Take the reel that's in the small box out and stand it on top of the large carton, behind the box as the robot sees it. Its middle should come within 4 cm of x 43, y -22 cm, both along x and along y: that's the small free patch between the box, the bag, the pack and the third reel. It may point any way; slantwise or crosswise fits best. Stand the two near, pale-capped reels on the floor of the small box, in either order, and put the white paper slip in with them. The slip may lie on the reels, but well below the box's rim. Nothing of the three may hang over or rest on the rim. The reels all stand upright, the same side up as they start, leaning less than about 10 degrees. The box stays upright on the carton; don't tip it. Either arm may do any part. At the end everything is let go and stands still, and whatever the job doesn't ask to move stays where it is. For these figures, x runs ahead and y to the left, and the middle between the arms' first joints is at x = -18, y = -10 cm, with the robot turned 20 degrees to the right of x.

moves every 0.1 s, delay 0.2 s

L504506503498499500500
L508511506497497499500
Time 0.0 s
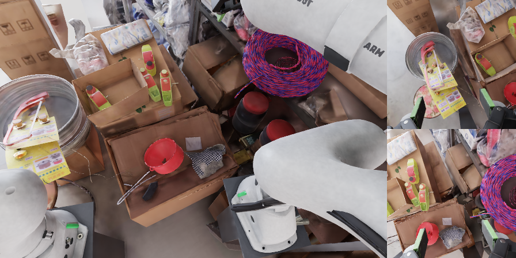C560 R533583376489588546598502520088e584538235 L386583347489587548598501520088e434540204

L519525515493493499495
L527535521491491498495
L536546527487489498491
L538549530487488498495
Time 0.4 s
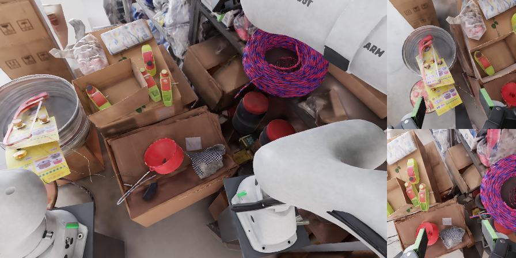C560 R533583376489588546598502520088e584538235 L392590350488591540596501526084e434535210

L540549531486487498490
L538549531486487497495
L537549530486487497491
L538549531486487498495
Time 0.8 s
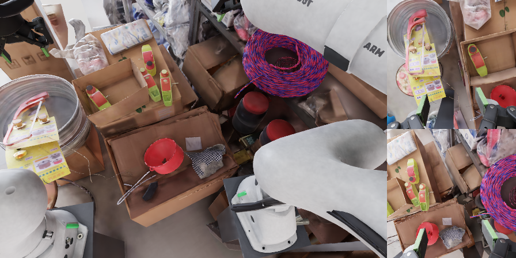C560 R533583376489588546598502520088e584538235 L408612361486597519590505543074e432520234

L537550530486488498490
L535549529486488498494
L527548523489490498492
L521546516492492499500
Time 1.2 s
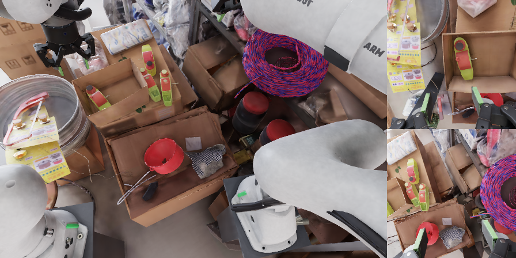C560 R533583376489588546598502520088e584538235 L425634373489599495581512558064e426513269

L511538507495495500500
L506532503497498500500
L501520501
L499513500
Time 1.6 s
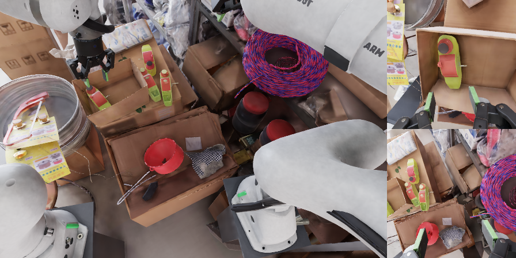C560 R533583376489588546598502520088e584538235 L432653378492598483575517564058e417518293

L499505500
L501502500
hold
hold
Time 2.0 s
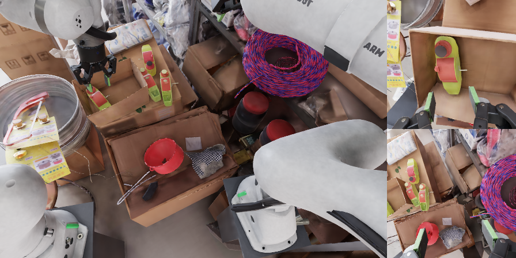C560 R533583376489588546598502520088e584538235 L432657378492598482575518564058e415520298

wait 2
L499507499498500498500
L498513497496500496500
L497525494493501494500
L496531493492501492500
L499530493495500495500
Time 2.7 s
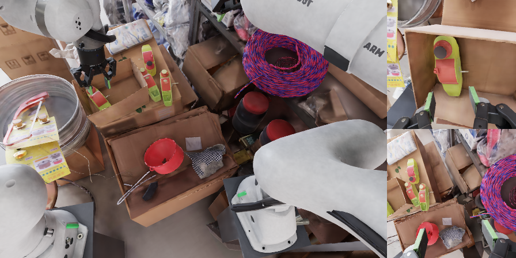C560 R533583376489588546598502520088e584538235 L432661377495598478576518563058e414521301

L500525494
L502514495
L501510496
L498505499500500500460
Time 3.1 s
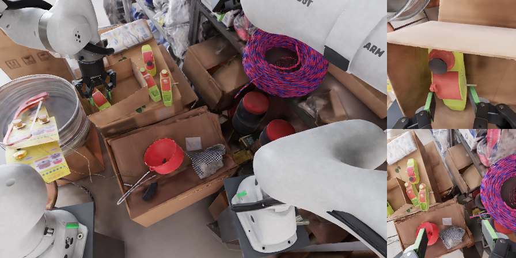C560 R533583376489588546598502520088e584538235 L431673374500596473577517562058e409527309

L500503499500500500460
L501500500500500500460
L501500500500500500460
L500500500500500500460
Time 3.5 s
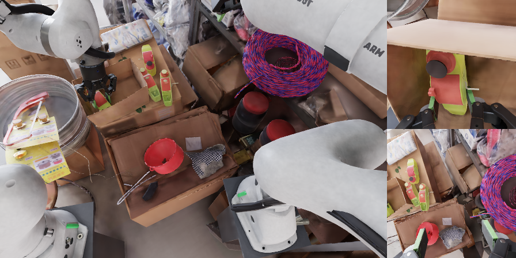C560 R533583376489588546598502520088e584538235 L431675373500596473577517562048e409527310

L500500500500500500460
L500492500
L500484501
L498463500
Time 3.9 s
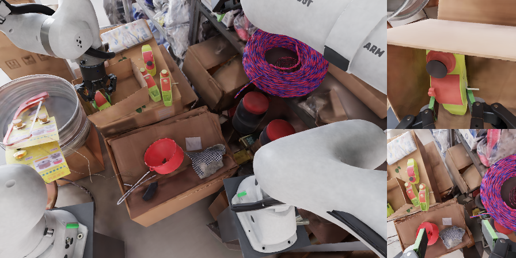C560 R533583376489588546598502520088e584538235 L431675373500596473577517562048e410527309

L497448500
L496437499499501499490
L497436498499503499490
L500451513500511500490
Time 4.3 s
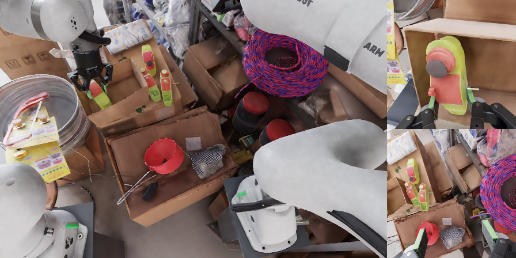C560 R533583376489588546598502520088e584538235 L430659374500596473577517562048e413521301

L502466529501520501490
L508488552502529502490
L509498564502536503490
L511501570502538503490
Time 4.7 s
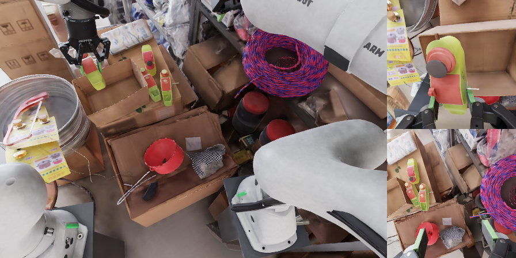C560 R533583376489588546598502520088e584538235 L430640383493597476589517542048e416519295

L510499567502538503490
L506501561503533503490
L505507553502528503490
L503517536501518502490
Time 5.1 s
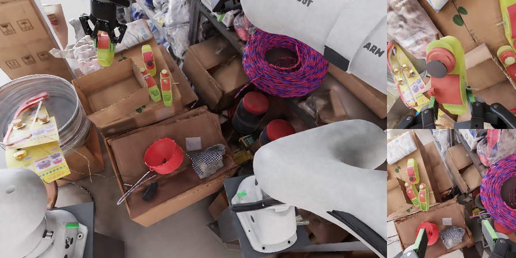C560 R533583376489588546598502520088e584538235 L435641411479597489597520488048e414529313

L501523525501509500490
L498518512500504500490
L499511507
L500502502
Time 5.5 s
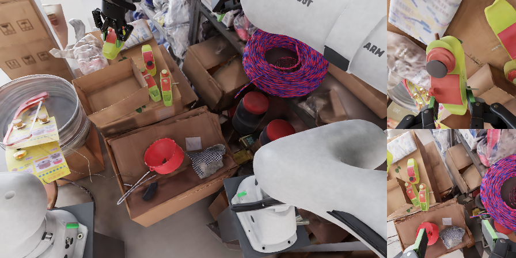C560 R533583376489588546598502520088e584538235 L437649425475597496592522466048e414538323

hold
L498498500
L498498500
L499498500
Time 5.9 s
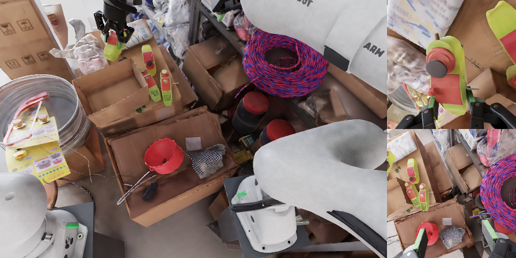C560 R533583376489588546598502520088e584538235 L437651426475597496591522466048e414540325

L499498500
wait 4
L502507498
L504515496
L507533495
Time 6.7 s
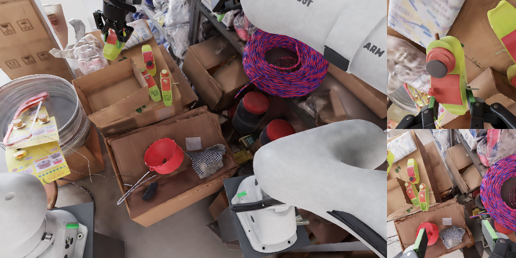C560 R533583376489588546598502520088e584538235 L436651426475597496591522466048e414540325

L508544496500499500490
L505542499
L502531504
L500516505
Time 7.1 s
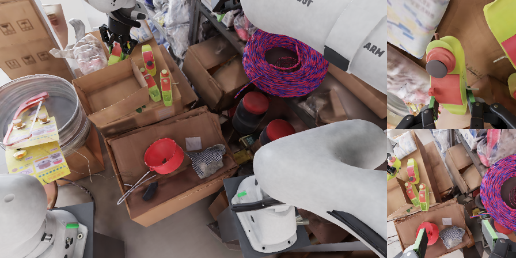C560 R533583376489588546598502520088e584538235 L439667423475597494592521466048e415545328

L502511503
L502505502
L501503502
L501503502
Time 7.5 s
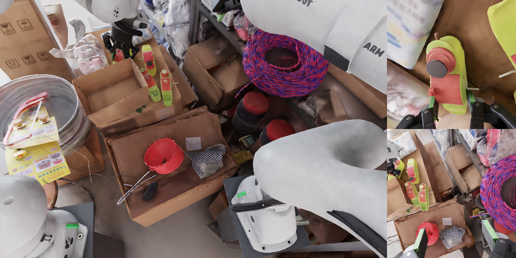C560 R533583376489588546598502520088e584538235 L439671424475597495592522466048e416548331

L501503502
L501502501
L501502501
L501502501
L501502501
L501501501501500500514
L501500501501500500511
L503493501500500500511
L503486499500500500505
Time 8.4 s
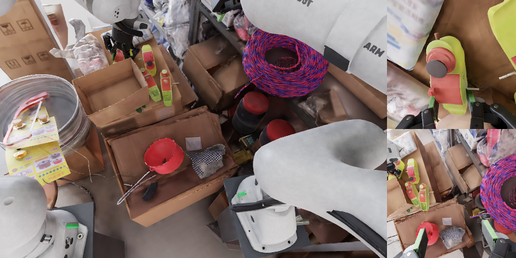C560 R533583376489588546598502520088e584538235 L440672424475597495592522467051e416548331

L503466498
L502452496
R496505501498500500500 L494439491
R493511502497501499500 L487437488
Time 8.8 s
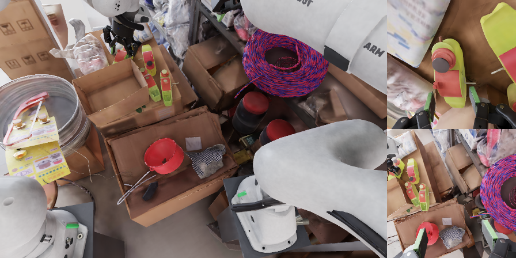C560 R533583376489588546598502520088e584538235 L441663426475597497592523467059e416544328

R483525506492502498489 L474451479499496498500
R476534508489503497489 L468465473500493497500
R467545512486503496481 L455487462501490495500
R464549514485504496489 L449497457503488493500
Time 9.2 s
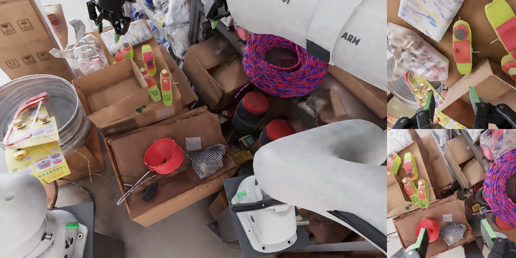C560 R529591376492592539598501518081e581532242 L434639421476597496593522471059e415532316

R463553513483504496479 L444502453503487493500
R463552514483504496488 L445501454503486493500
R462551514484504496478 L448499455502486493500
R462551513484504495486 L448499455503487493500
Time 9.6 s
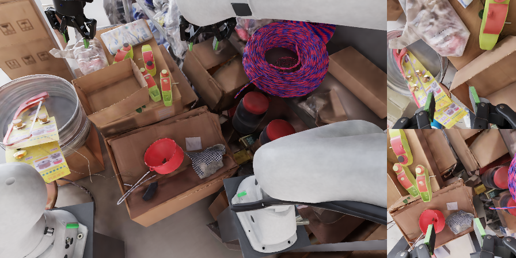C560 R514613381499599516599499512061e569517269 L411637405486599496599514490059e412521299

R467551512484504495479 L453500460503489494500
R468551512485504495486 L460500464502490495500
R477546508489503497489 L470501472501492496500
R483543504492502497500 L475500477502494496500
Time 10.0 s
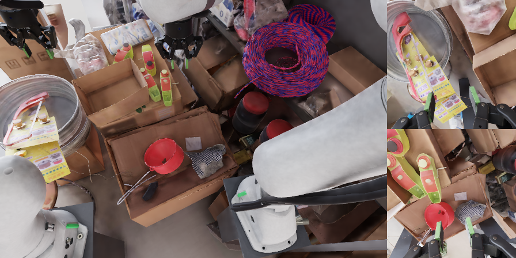C560 R499636385506599491600495507037e557514303 L389636388495600498599505510059e413515285

R493533500496501498495 L485500485501496497500
R495528499 L491500489500497498500
R499518498 L499500495
R501512498 L500500496
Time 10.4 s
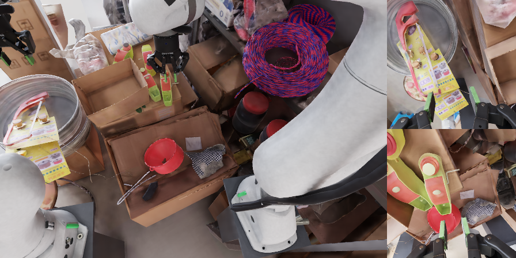C560 R493653386509598480600492506028e551520323 L379636380500600500598500518059e413514281

R500504500 L501500496
L501500496
L501500496
L501500496
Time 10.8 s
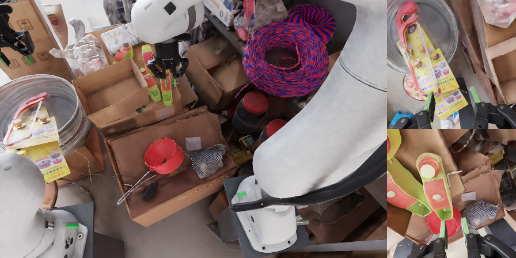C560 R493657385509598481600492506027e550521325 L379636380500600500598500519059e413514281

L501500498
hold
hold
hold
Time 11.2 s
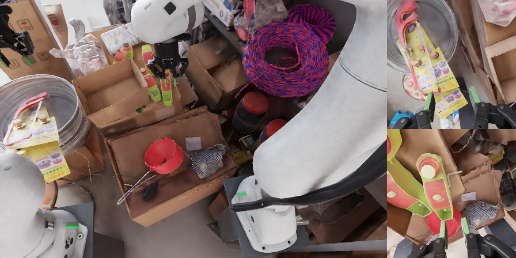C560 R493657385509598481600492506027e550521325 L379636379500600500598500519059e413514280

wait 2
R501505498
R502510496
R503520494499499500500
R504526494
R503526495
R502522496
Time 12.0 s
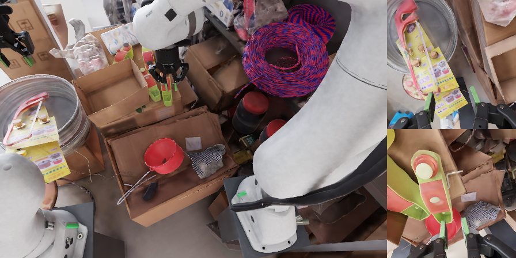C560 R494662383510597480599492506027e550522327 L379636379500600499598500519059e413514280

R501512497
R501508498
R499504499501500500473
R497503499501500500473
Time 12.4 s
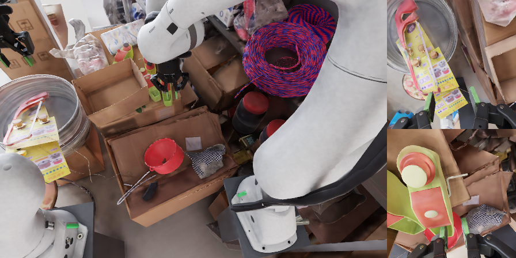C560 R495670382510597480599492507027e548525332 L379636379500600499598500519059e413514280

R498501499500500500476
R500500500500500500485
R501500501500500501494
hold
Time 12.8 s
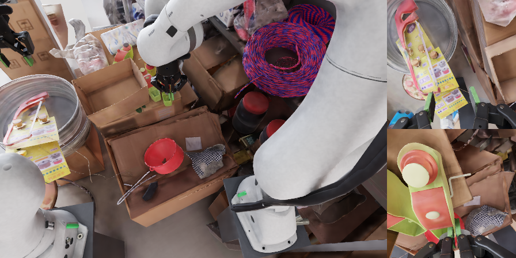C560 R494671382510598481599491506005e548525332 L379636379500600499598500519059e413514280

hold
hold
hold
R500493499
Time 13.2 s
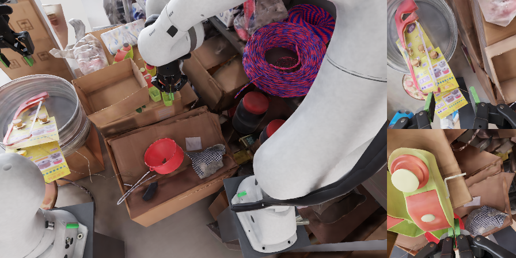C560 R494672382509598481599492507004e548525332 L379636379500600499598500519059e413514280

R501486500
R502468500
R502455500
R499442497
R495438495
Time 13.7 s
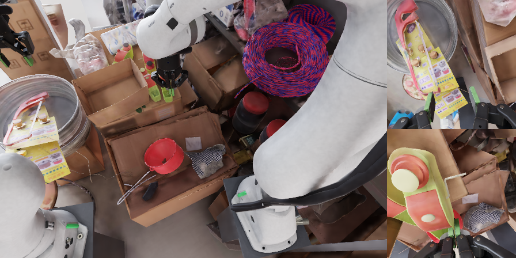C560 R495663382509598481599492506004e550522327 L379636379500600499598500519059e413514280

R481450494499503499496
R471463494499505499496
R451487493500509499496
R440499493500512498496
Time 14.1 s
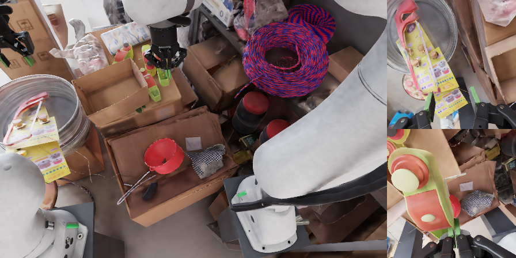C560 R488638379509598480600492503004e551517315 L379636379500600499598500519059e413514280

R434507493500512498496
R436507496500512498496
R445504497500510498496
R451504496500509498496
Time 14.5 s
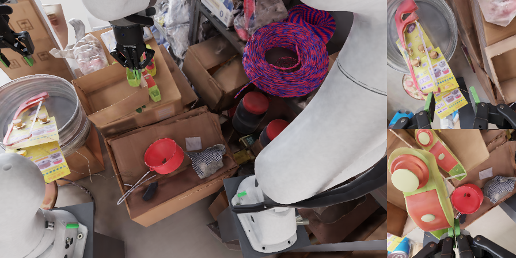C560 R465639376507598479599490487004e545521322 L379636379500600499598500519059e413514280

R465510499501507498496
R476516501501505498496
R489515502500503499496
R495511503
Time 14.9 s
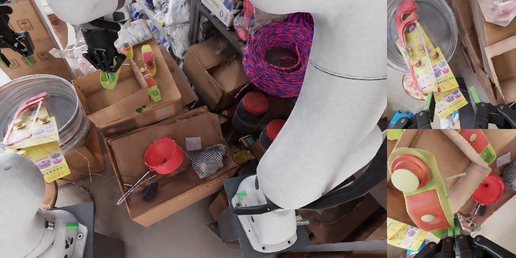C560 R446643374506597479596488475004e536529330 L379636379500600499598500519059e413514280

R501504503
hold
hold
hold
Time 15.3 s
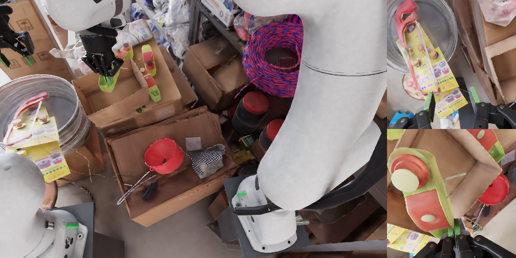C560 R444647375506597478596488473004e534531332 L379636379500600499598500519059e413514280

hold
R500507500
R500513500
R502530501
R503541502
R503546502
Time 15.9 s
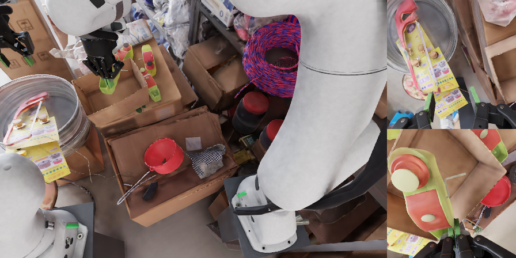C560 R444651375506597478596488473004e533533334 L379636379500600499598500519059e413514280

R502542503
R502530503
R502523502
R501514501
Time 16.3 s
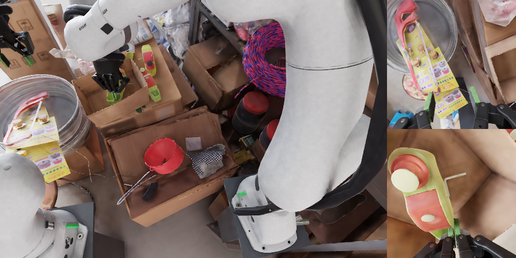C560 R446669375506597478596488473004e529539339 L379636379500600499598500519059e413514280

R500508501
R500503501
R500502501
R500502501
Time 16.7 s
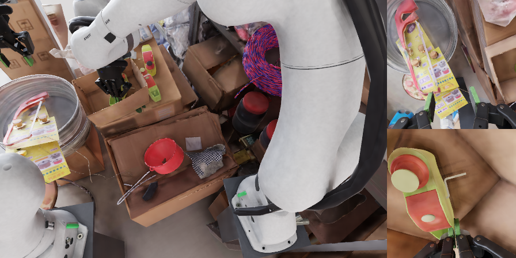C560 R446674376506597478596488473004e527542340 L379636379500600499598500519059e413514280

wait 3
R500501501500500499514
R500500501500500499512
R500493502500500500511
R499484502
R499467501
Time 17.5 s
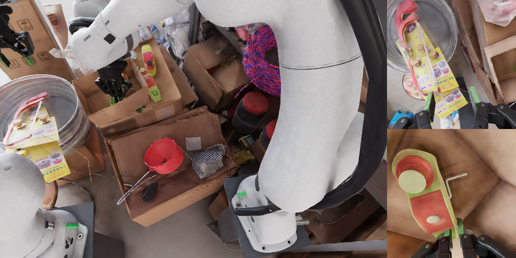C560 R446675376507597479596488473015e527542340 L379636379500600499598500519059e413514280

R498456499
R506454497499496501500
R514460497498493502500
R535474509497485506500
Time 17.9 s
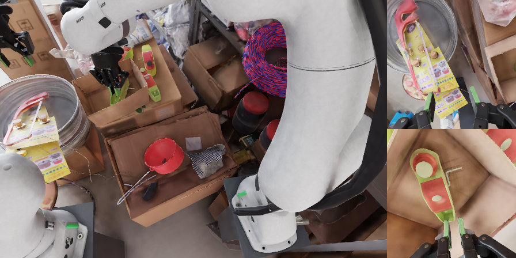C560 R445661378506598479596488474017e531537337 L379636379500600499598500519059e413514280

R548482520497478510500
R558488527497476511507
R557488525497475511507
R548496519497477510508
